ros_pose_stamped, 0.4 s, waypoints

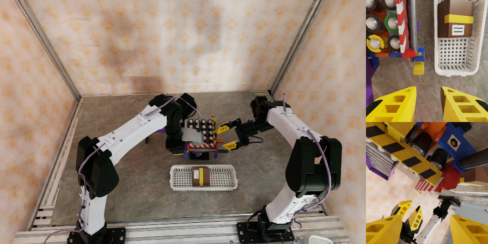R 307 -174 188, 2 81 -59, -76 -37 -53, 50. L 279 0 181, 3 -19 -98, -100 7 -4, 27. Camera -119 16 833, 62 -4 -78, -5 -100 2
right_pose: {position: {x: 0.3065, y: -0.1742, z: 0.1876}, orientation: {x: -0.806, y: 0.379, z: 0.185, w: 0.414}}
right_gripper: {position: 0.0505}
left_pose: {position: {x: 0.2791, y: -0.0004, z: 0.1807}, orientation: {x: 0.678, y: -0.729, z: 0.077, w: 0.054}}
left_gripper: {position: 0.0270}

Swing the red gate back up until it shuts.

right_pose: {position: {x: 0.3010, y: -0.1810, z: 0.2175}, orientation: {x: -0.809, y: 0.366, z: 0.184, w: 0.422}}
right_gripper: {position: 0.0498}
left_pose: {position: {x: 0.2910, y: -0.0020, z: 0.1772}, orientation: {x: 0.680, y: -0.727, z: 0.084, w: 0.042}}
